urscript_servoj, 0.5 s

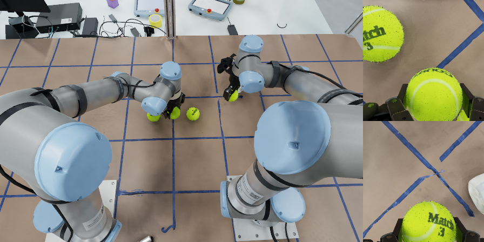R joints 84 -82 117 -125 -90 -51, 493 -290 104, -1 0 -100, 72 -70 -1, 63. L joints -118 -111 -109 -50 90 -73, 430 -7 51, 0 0 -100, 71 -71 -1, 64. Camera -27 -24 888, 44 -2 -90, -4 -100 1
servoj([1.4653, -1.4389, 2.0368, -2.1804, -1.5690, -0.8935]) # right
rq_move(70) # right
servoj([-2.0574, -1.9453, -1.8945, -0.8712, 1.5791, -1.2828]) # left
rq_move(70) # left

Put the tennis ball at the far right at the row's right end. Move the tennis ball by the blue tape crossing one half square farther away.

servoj([1.6512, -1.5273, 2.1383, -2.1985, -1.5709, -0.7077]) # right
rq_move(184) # right
rq_move(185) # left
